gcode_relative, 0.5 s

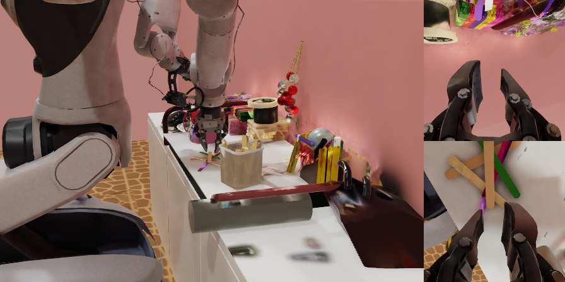R 342 -16 46, 6 26 -96, 97 -24 0, 20. L 381 241 187, 71 42 -57, -50 86 1, 21. Camera 49 -1295 466, 22 93 -29, 97 -23 0

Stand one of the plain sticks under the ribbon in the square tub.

T1 G91 G1 X-1.6 Y1.3 Z-9.1 A0.0 B0.0 C0.0 S21.4
T2 G91 G1 X0.0 Y0.0 Z0.0 A0.0 B0.0 C0.0 S21.2
